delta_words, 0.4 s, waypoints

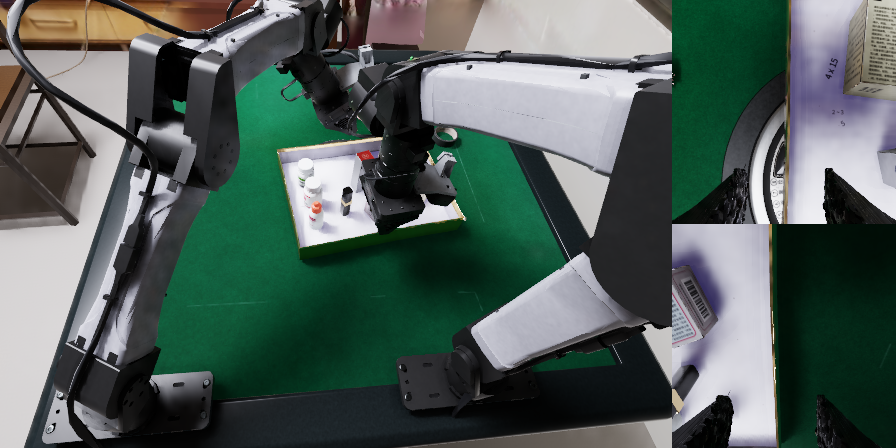R 105 464 317, 0 100 0, 24 0 -97, 44. L 55 465 543, 51 85 12, 26 -2 -97, 39. Camera 557, 6 84 55, 100 -7 0

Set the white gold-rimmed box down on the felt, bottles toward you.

R left 7 down 36 away 6 tipaway 1 open 1 L left 5 down 38 tipaway 1 open 1
